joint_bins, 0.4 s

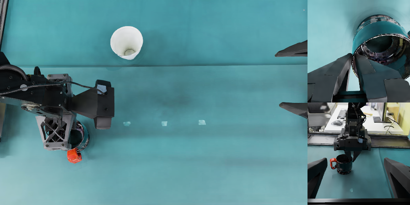R joints -3 -54 68 -3 -14 0, 0 -176 309, 1 100 1, 100 -1 5, 68. L joints -1 -5 44 0 50 -5, -6 207 59, 0 2 -100, -100 -6 0, 3. Camera -136 6 679, 26 1 -96, 0 -100 -1

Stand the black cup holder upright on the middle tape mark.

128 128 128 128 128 128 255 131 122 103 128 160 132 0
